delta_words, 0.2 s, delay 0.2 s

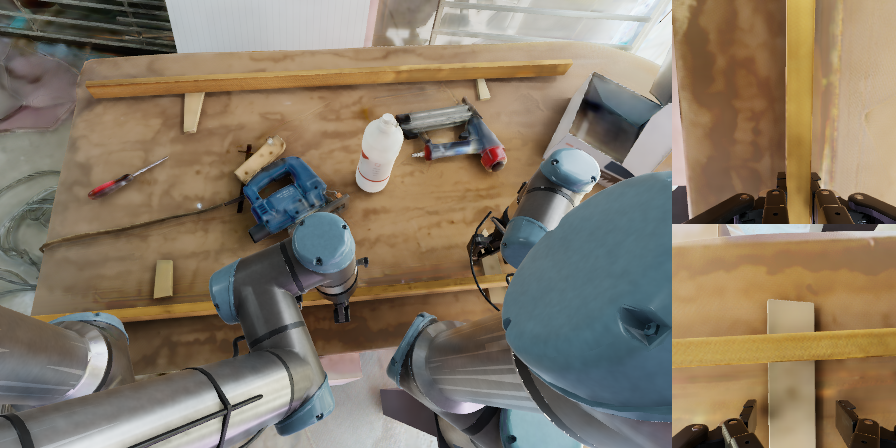R 375 751 258, 1 99 -12, -100 0 -6, 67. L 46 731 169, 14 99 1, -10 1 100, 18. Camera 768, 4 91 41, 100 -5 0

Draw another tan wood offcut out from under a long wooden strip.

R up 1 away 1 tipaway 0 close 65 L right 2 up 7 away 1 tipaway 0 close 18
